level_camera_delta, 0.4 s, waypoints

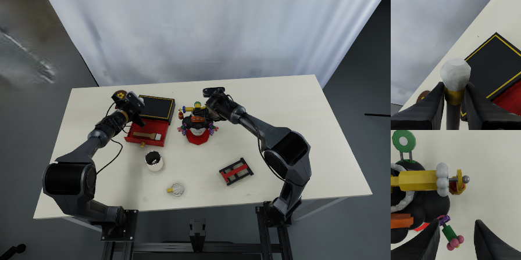R 76 749 527, 6 92 40, 100 -6 0, 32. L -253 728 579, 18 49 85, 66 59 -47, 18. Camera 934, -1 85 53, 100 1 0

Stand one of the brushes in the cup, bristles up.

R500500500500500500499 L561505398479516441486
